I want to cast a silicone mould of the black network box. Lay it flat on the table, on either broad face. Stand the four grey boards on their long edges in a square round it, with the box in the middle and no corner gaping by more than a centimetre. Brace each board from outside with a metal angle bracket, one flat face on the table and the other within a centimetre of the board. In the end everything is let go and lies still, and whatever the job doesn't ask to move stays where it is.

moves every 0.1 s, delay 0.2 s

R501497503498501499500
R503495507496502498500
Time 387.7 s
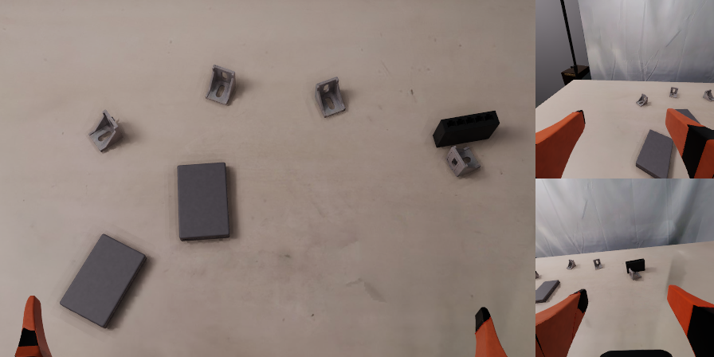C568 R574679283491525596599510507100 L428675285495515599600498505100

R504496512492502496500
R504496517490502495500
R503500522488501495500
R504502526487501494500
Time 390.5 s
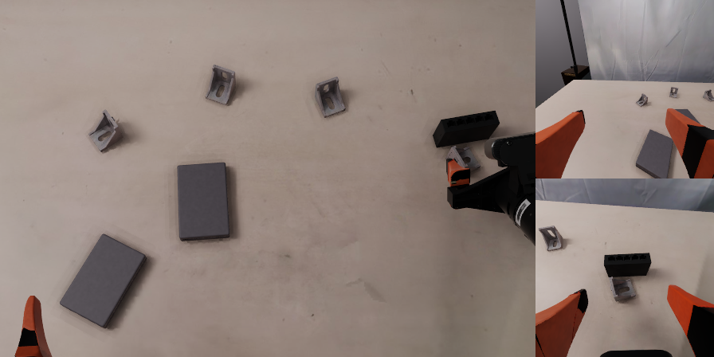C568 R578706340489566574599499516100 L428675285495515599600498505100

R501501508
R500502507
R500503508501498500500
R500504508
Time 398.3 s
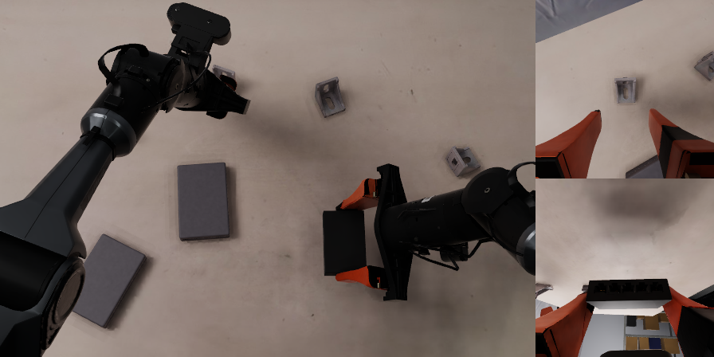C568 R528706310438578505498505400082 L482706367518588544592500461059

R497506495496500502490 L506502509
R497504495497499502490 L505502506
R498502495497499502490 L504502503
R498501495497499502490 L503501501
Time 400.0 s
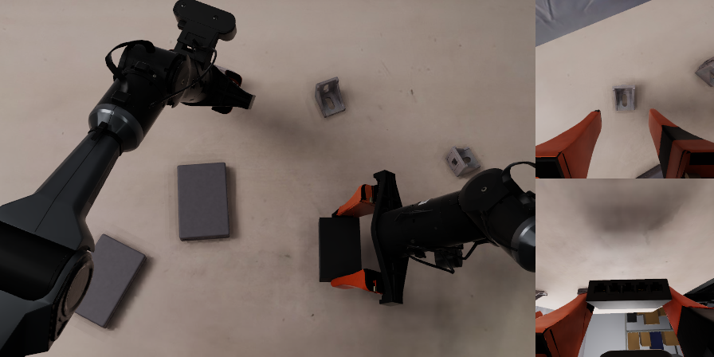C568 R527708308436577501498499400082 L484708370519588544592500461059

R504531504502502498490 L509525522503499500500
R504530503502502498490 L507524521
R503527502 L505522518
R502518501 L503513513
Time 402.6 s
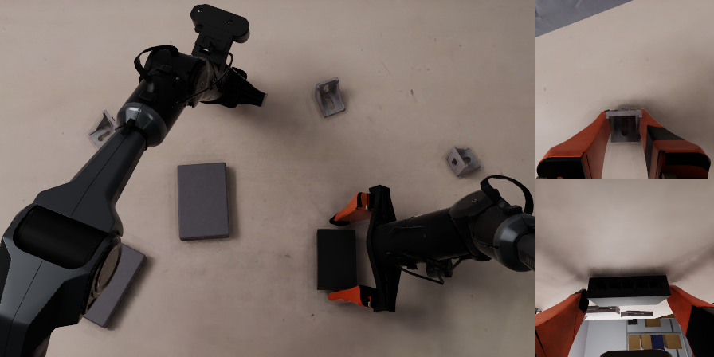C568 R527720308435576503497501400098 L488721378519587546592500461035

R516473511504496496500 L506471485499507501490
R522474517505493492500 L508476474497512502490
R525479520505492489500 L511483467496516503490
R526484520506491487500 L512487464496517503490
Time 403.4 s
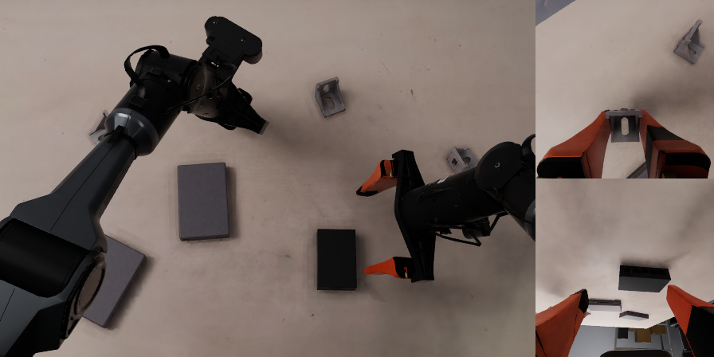C568 R539709316448585500511507401098 L491712362525591533580500440035

R519496517504492484490 L512489467498517500490
R519495518505492484493 L512490467499518500490
R519496518505493483489 L513490466499518500490
R519495518505493483492 L513491466499518499490
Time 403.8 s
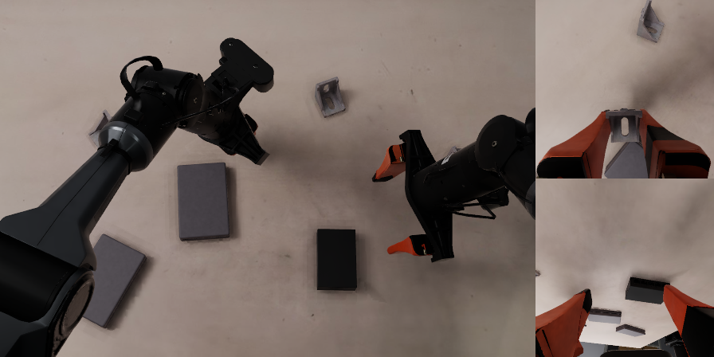C568 R544708321460592500519508402088 L494710353530592527569499427035

R519495518505494483488 L513491466499517498490
R519495519505495483492 L512491466500517498490
R519496519505495483489 L512492466500517498490
R519495520505495483493 L513492466501518498490
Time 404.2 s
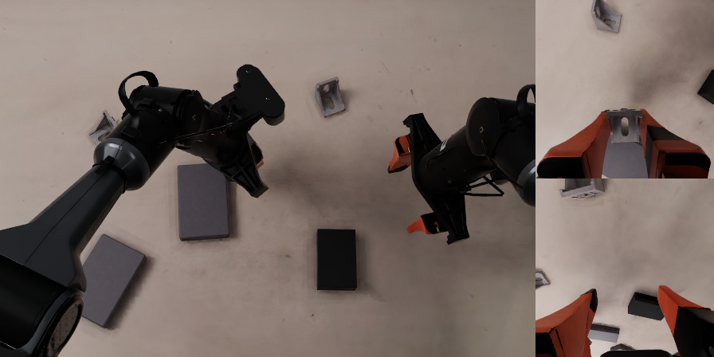C568 R550706326476597502527509404074 L498709342535592519553497415035

R518495520505496483491 L514492469502517497490
R518495520505496483494 L514492471503517497490
R518495520506497483493 L513492471504517496490
R518495520506497482500 L513492471504517496490
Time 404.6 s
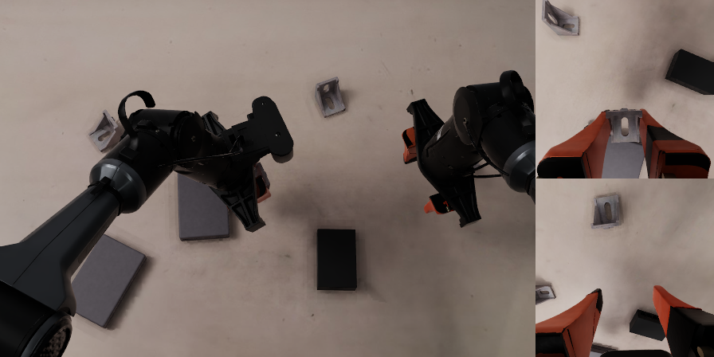C568 R556706331493600505534507406062 L501708330540591512536496407035

R518495520506497483500 L513493470503516496490
R517495520505497484500 L512494472503515496490
R512495516505498488500 L510495480502511497490
R511495514505498489500 L508495484502509497490
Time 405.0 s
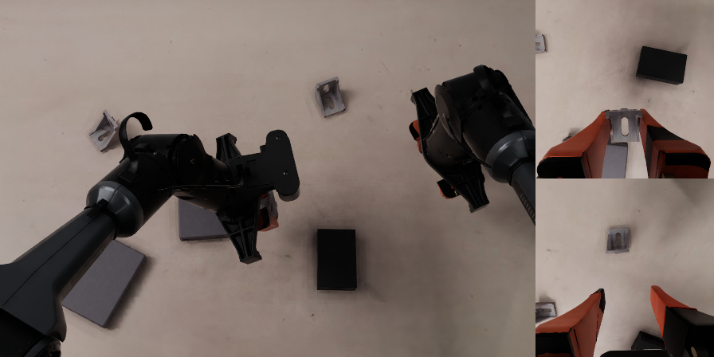C568 R562705336511599509538504408057 L504707320545589506518498402035

R509496513504498490500 L507496486502508497490
R508496514504498491500 L507496486502507497490
R507496513504498492500 L507496488502506498490
R505496511504499493500 L506495492502505498490
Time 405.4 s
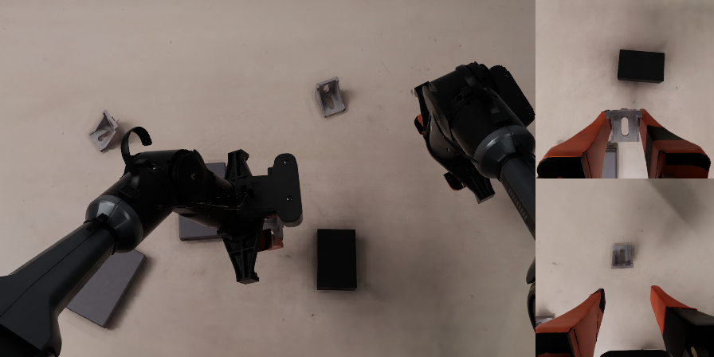C568 R566705339521597511540502408057 L506707314548588502507499400035

R505497509503499494500 L505497494501504498490
R505499508503499495500 L505498494500504498490
R506500508502498495500 L505500493500504498490
R506501508502498495500 L505500493499504499490
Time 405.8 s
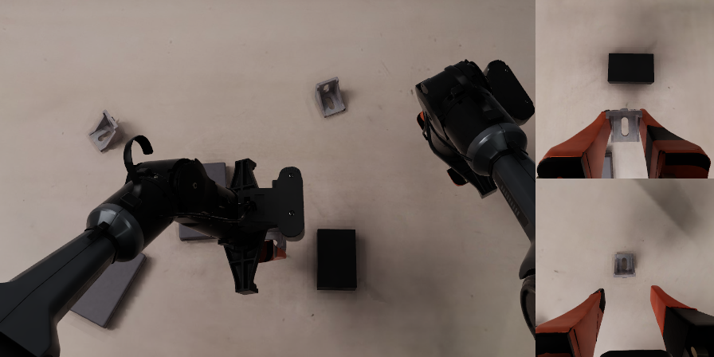C568 R568705341527595512541500409057 L507707311549587501501500400035

R504500507502499496500 L504500495
R502498507503499498500 L503499497
R500496507503499498500 L502499498
R500496506503499499500 L502499499
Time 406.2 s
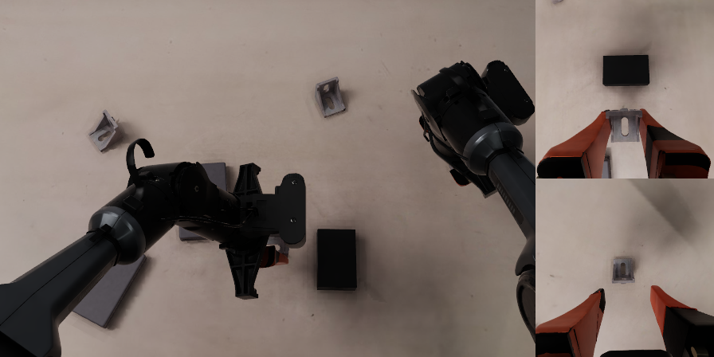C568 R569706341530595512541498409057 L508707310549587499498500400035

R500496506503499499500 L502499499
R500496506503499499500 L502498498
R499496506503499499500 L502498499
R498497505 L502499499
R498498504
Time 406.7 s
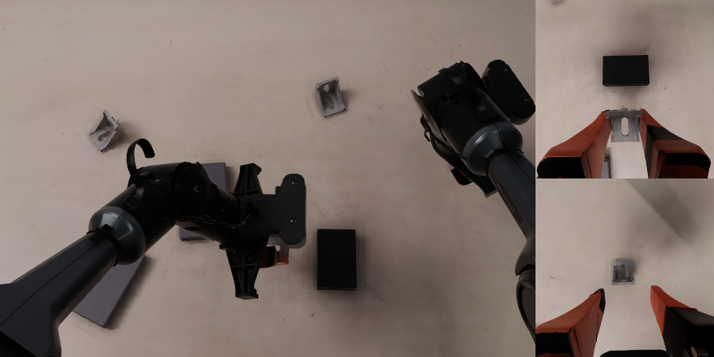C568 R570706341531594512541498409057 L508707310549587499498500400035

R499498503
R499499502
hold
hold
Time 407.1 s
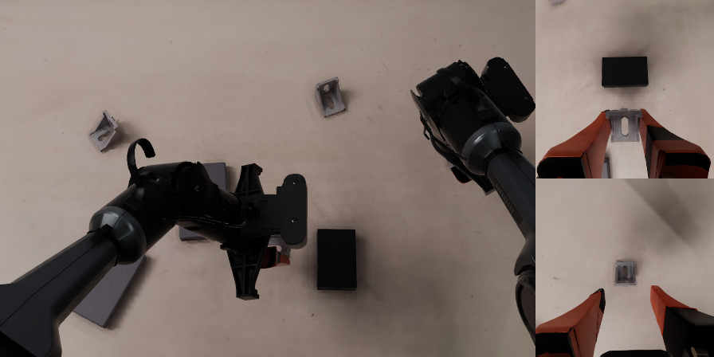C568 R570706342532594514542499409057 L509707309550587499497500400035

hold
hold
R505510499499500500500 L499511501
R510521499498501500500 L499521501499500501490
R514532501 L498529502
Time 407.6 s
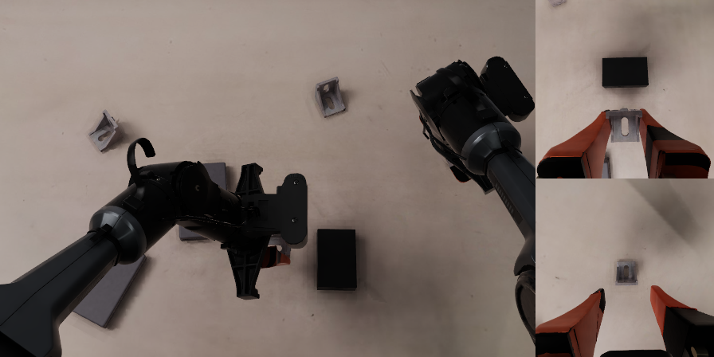C568 R570706343532594515542500409057 L509707309550587498497500400035

R516539501 L497534501
R515537501 L497532501
R513532501 L497528501
R510523500 L497519501
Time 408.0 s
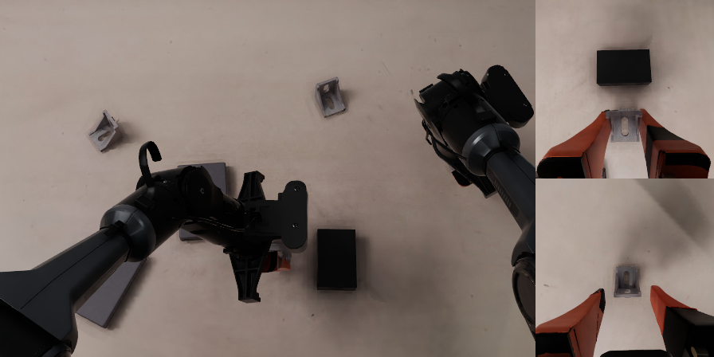C568 R573714344531594514542499409057 L509715309550587496497498400035

R507516499 L498513500
R503508500500500500500 L498505500
R500503501 L498499500501499500490
R501502500 L498499500
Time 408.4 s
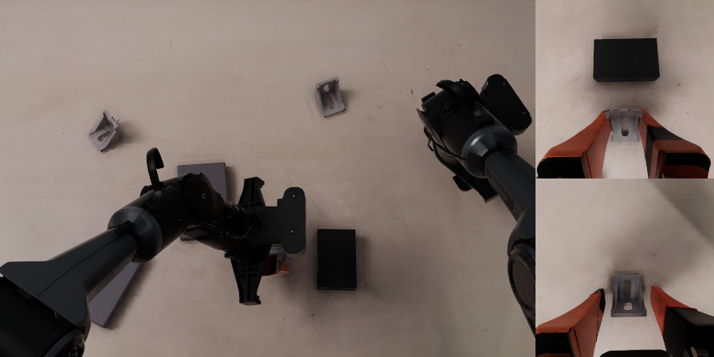C568 R574720345531594514542500409057 L509720310550587497497499400035

R501502498 L497500500
R501503498500500500460 L497500500
R501503499500500500460 L497500501
R501503498499500500460 L497500501
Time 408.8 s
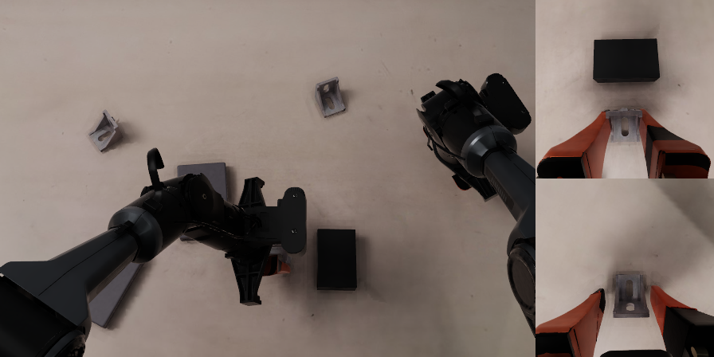C568 R574720345531594515542501409050 L509720310550586497497499400035

R501503497499500500466 L497500501
R501503497499501500466 L498499500
R501502497499501500466
R501502497 L499499500501500500519
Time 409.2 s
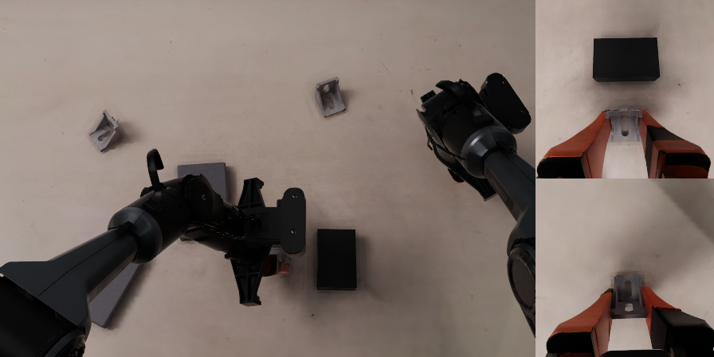C568 R574720346531594516542501409034 L509720310550587498498499400035

R501502497 L500499501501500500519
R501502498 L500499501501500500517
R501502498
R501502498
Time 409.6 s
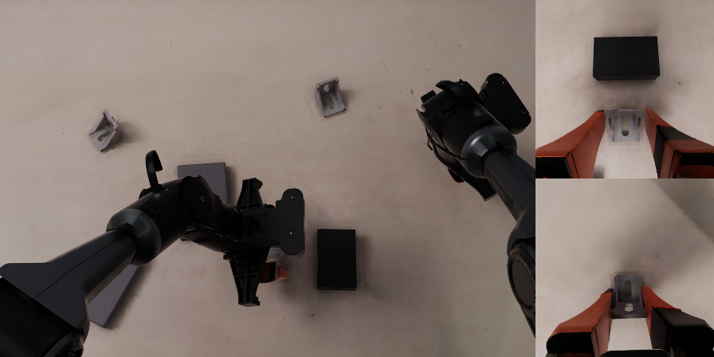C568 R574720346531594516542501409034 L509720310550587499498500400051

R501502498
R501502498
R502496497 L497497499499500501500
R503490496499501501490 L494494498498500501500
R499482496498499501490 L493484500
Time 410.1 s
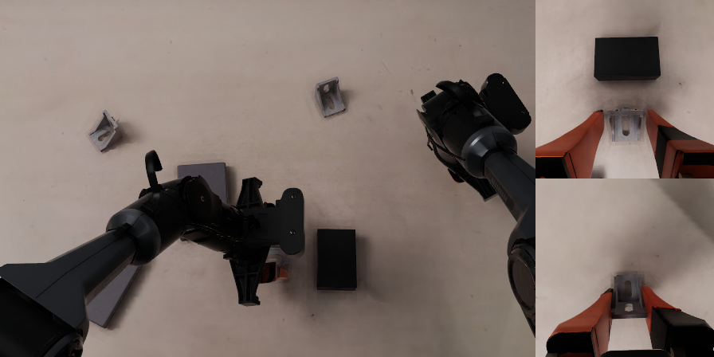C568 R574720346531594516542501409034 L509720310550587499498500400052

R494475496499498500490 L494476501499501500500
R486473495499492500490 L488467506499499500500
R480474494499488501490 L483462510499497500500
R480480495499488501490 L483468509498496500500
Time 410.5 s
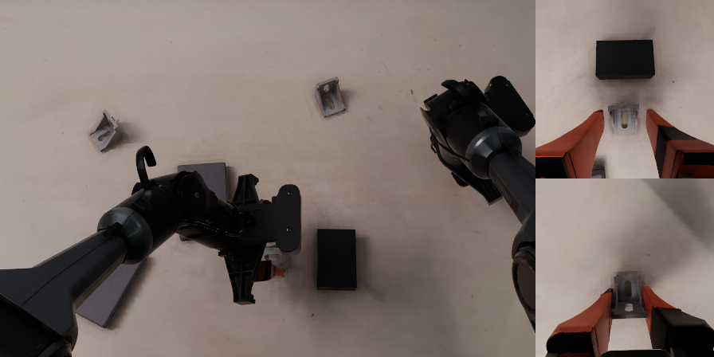C568 R575718343531594513543498410034 L507715310549587498497499400052

R480484496500488501490 L477474512497494501500
R480485499502488502490 L472478515497492502500
R483485502503490502490 L474482514497493503500
R481485502503488502490 L472485516498492503500
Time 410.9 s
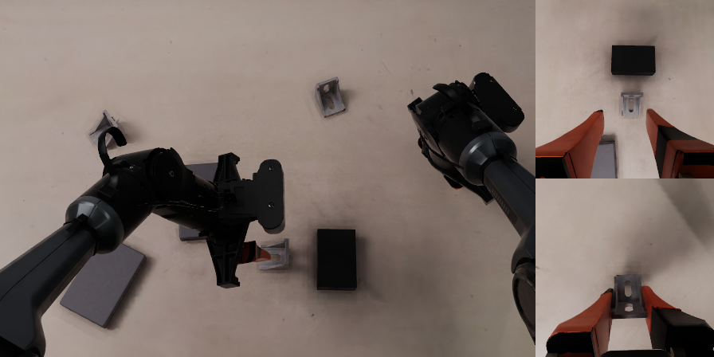C568 R569714340529595514553496416034 L501705313550587500502498400052

R478484502503487502490 L470486517498491503500
R476484500503485502490 L467488519498490503500
R474484500503485503490 L467489521498490503500
R474485499503484503490 L467494520497490504500
